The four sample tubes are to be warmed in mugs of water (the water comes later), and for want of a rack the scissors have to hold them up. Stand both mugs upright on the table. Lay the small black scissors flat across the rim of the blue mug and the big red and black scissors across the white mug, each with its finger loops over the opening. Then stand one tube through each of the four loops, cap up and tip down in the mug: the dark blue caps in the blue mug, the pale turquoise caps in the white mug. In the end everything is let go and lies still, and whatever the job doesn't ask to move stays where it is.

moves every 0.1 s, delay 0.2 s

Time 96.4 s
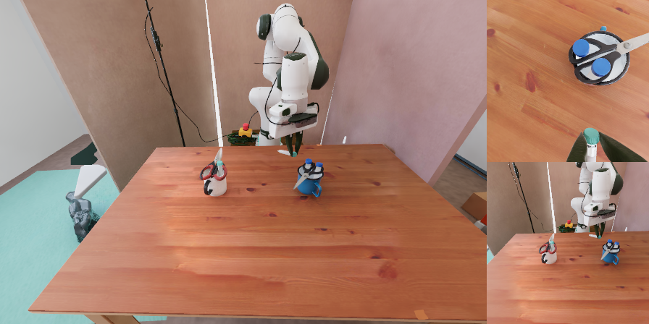C533 R547601413509599492411504454020e545492530

R475482492490498492490
R475481492490498492490
R476481493490498493490
R476481492490498493490
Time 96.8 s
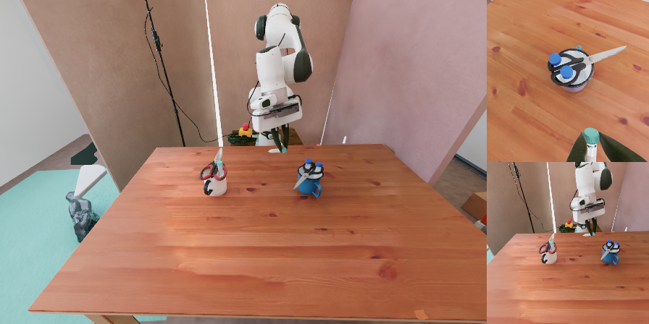C533 R535593409520595478413506450020e543492535

R476480492490497493490
R475480491490497493490
R476480492490498493490
R477480491490498492490
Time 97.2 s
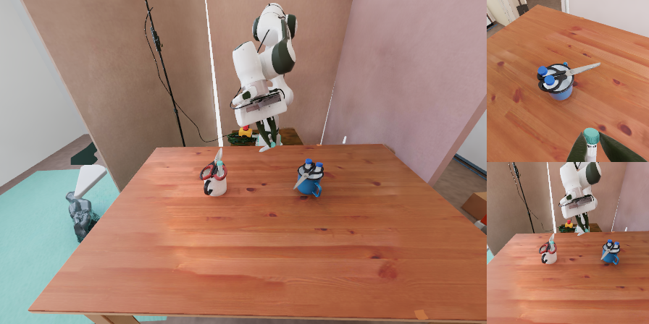C533 R524585406529589465416507447020e540492537

R476481491490497492490
R475481490490497493490
R475482489490497493490
R475483490490497493490
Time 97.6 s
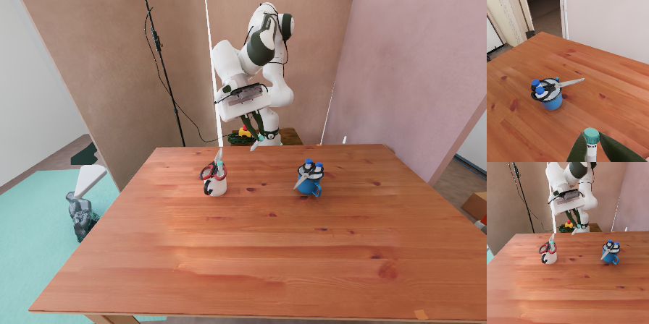C533 R513576402539579453418507443020e536492537

R473485490490497492490
R473488490490498493490
R473489488490498493490
R473490488490497493490
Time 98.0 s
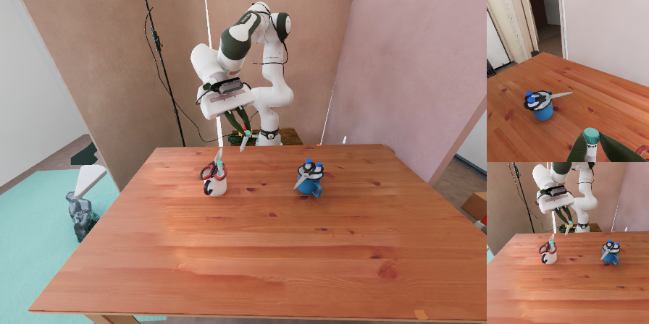C533 R501570398548567444421506439020e531492532

R472491489490497493490
R470493489490497493490
R471495489490497493490
R469497488489497492490
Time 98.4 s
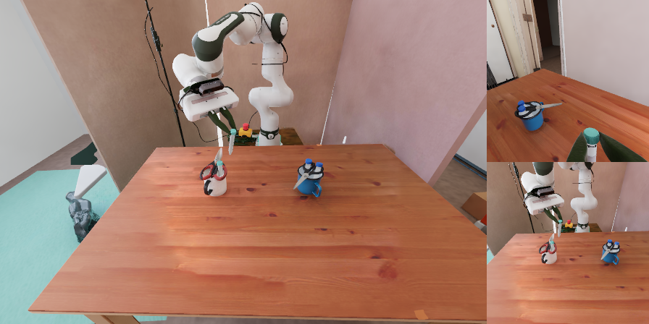C533 R490566394556553437423505436020e526493522

R470498489490498493490
R481499493494499496490
R486498495495499497490
R488497494495499496490
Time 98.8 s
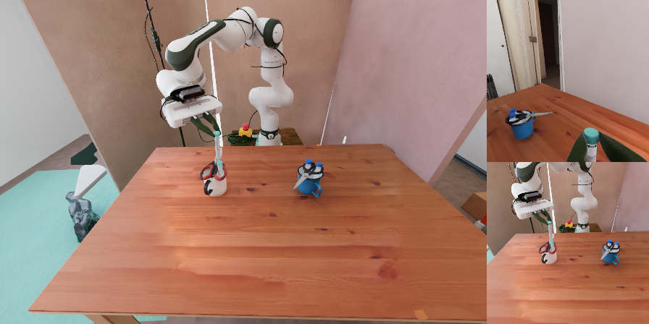C533 R477566390562539432426503433020e520497508

R483501495495498496490
R486501495496498497490
R493497496497499498490
R494497498
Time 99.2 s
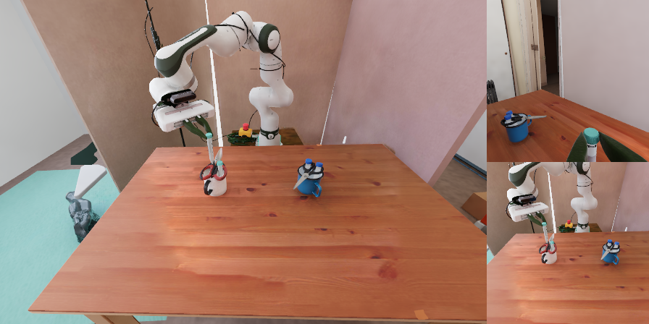C533 R471566388565531431427502432020e517501501

R493499499498500499490
R492500497497499498490
R493500497497499498490
R493500497497499498490
